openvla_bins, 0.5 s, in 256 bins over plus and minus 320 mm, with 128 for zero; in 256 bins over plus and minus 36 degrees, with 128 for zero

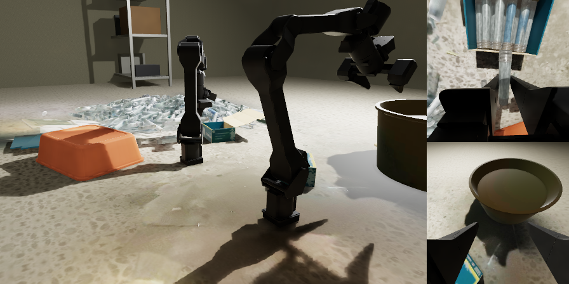R 455 -146 859, 65 51 57, 53 24 -82, 86. L -68 -103 1389, 0 96 28, 41 25 -88, 17. Camera 389, 0 -96 -28

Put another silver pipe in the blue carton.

128 128 128 128 128 128 255 157 128 149 128 144 132 32
